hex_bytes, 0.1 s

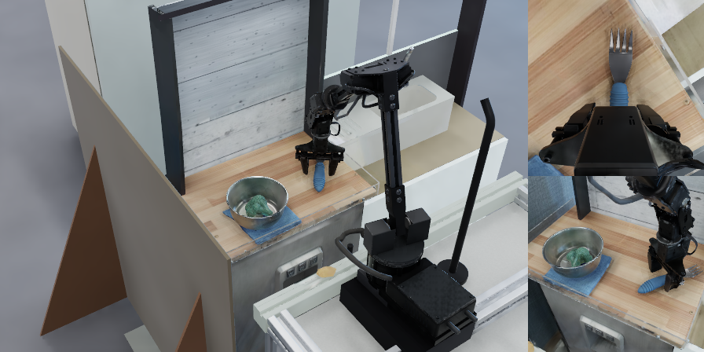R 112 938 1111, -1 100 3, 100 1 -7, 43. Camera 960, 0 65 76, 100 0 0

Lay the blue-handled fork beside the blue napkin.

8048017F8804809806FFF
